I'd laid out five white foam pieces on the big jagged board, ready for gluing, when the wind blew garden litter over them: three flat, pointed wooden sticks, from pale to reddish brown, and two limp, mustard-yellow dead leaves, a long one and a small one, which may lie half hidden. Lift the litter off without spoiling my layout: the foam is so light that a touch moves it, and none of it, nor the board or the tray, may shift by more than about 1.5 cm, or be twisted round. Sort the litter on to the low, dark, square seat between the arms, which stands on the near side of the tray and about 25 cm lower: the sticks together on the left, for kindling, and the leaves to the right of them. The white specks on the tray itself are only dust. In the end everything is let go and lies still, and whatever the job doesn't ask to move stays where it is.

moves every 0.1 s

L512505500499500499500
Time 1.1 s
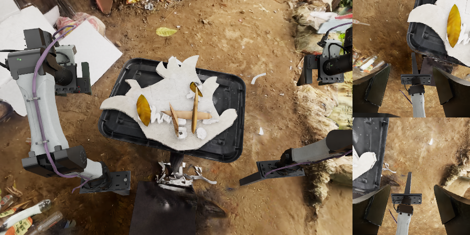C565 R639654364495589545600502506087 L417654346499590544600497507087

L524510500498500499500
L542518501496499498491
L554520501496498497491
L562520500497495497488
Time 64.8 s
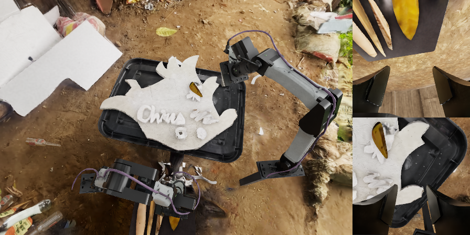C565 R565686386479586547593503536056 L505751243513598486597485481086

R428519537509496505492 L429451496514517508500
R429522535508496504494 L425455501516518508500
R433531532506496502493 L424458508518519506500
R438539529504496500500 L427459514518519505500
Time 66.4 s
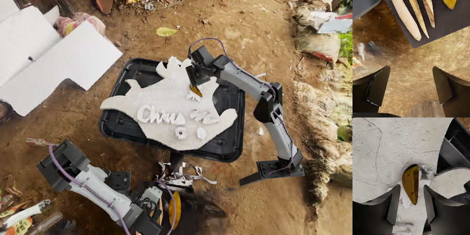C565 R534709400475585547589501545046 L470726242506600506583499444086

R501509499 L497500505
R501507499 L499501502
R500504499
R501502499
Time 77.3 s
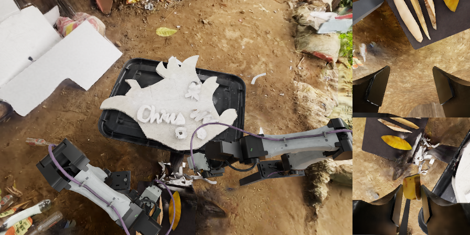C565 R536702283446582480473505596036 L470727243505600508583500445086

R499525431499466504500
R496539437499465502500
R496549441499465501500
R494557448499464502500
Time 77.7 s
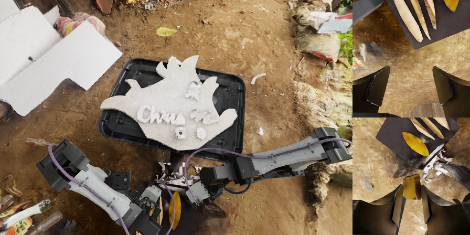C565 R535714264457582463442506581036 L470727243505600508583500445086

R491560452498463503500
R488565459497463504500
R485567464497463505500
R480565467495464507500
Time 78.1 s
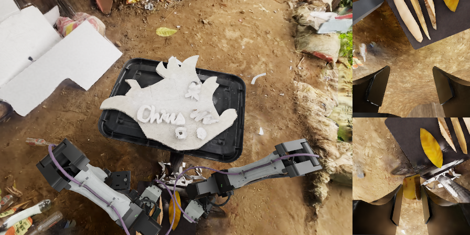C565 R534738253475584452419510558036 L470727243505600508583500445086

R479564469495464508500
R482566470494463507500
R486568471495463506500
R491570470495466505500
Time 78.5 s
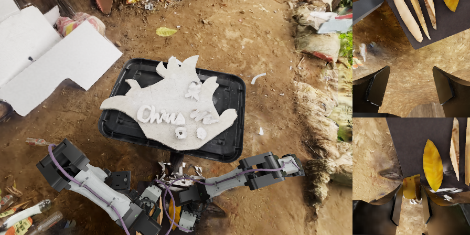C565 R526761246488582443405506530036 L470727243505600508583500445086

R497572469496469502500
R505562471497477500500
R511553473497484498500
R516536481498490496500
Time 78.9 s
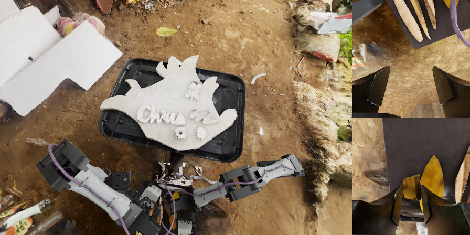C565 R522780238496580441400502509036 L470727243505600508583500445086

R513526485498494496500
R512517490498496497500
R513515494498497496500
R515513496499497496500
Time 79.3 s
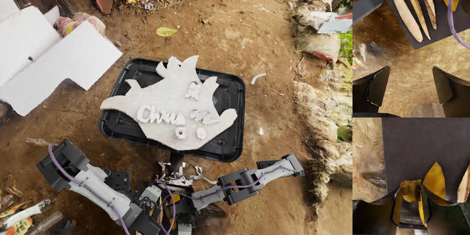C565 R522783235497580440400502507035 L470727243505600508583500445086

R515513497499498495500
R515512497499498495500
R515511497499498495500
R515511497499498495500
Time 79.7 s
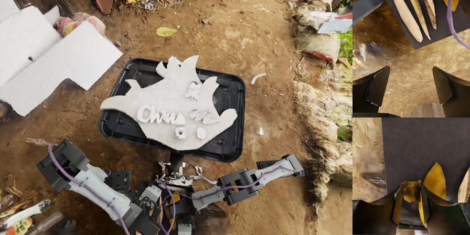C565 R522783235498580440400502507035 L470727243505600508583500445086

R515511497499498495500
R513510498499498496500
R509506498499498497500
R505501499
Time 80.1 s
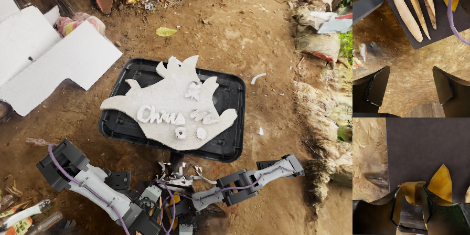C565 R524785234500580439400505506035 L470727243505600508583500445086

R504501499
R504501500
R503501501
R503501501
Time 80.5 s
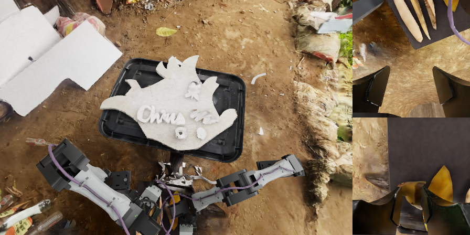C565 R525785234501579439400505505035 L470727243505600508583500445086

R503501501
R502500501
hold
R498499501
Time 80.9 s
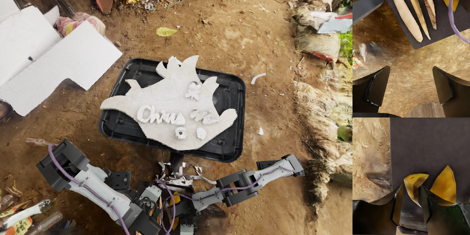C565 R526786234502579439400506504035 L470727243505600508583500445086

R497498501
R497498501
R497498501
R497499501
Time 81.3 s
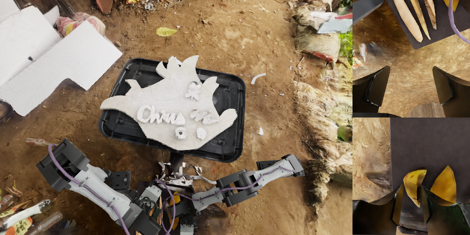C565 R526786234502579439400506504035 L470727243505600508583500445086

R498499500
R498498501500501501525
R498498501500501501525
R498498501500501501516
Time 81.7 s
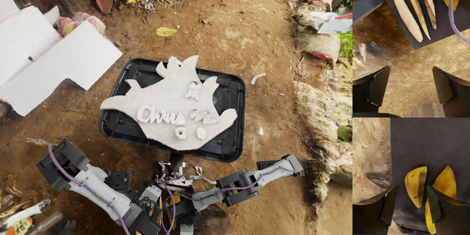C565 R526786234502579439400506504059 L470727243505600508583500445086

R498497500
R498495500
R498492500
R498483500500501502500
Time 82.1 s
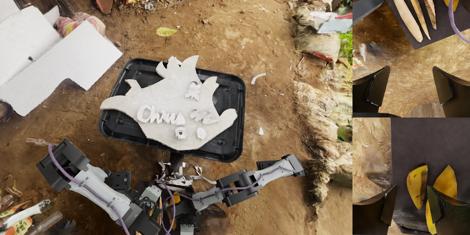C565 R527787235503580439400507504059 L470727243505600508583500445086

R497475500499501503500
R493458498499500504509
R485442495498500506509
R483430494498500506517
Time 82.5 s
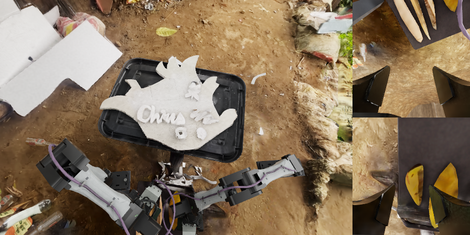C565 R528779235503579439400507504070 L470727243505600508583500445086

R488427496499501504512
R495439499500501501512
R501453501501501499506
R505469503501500498506
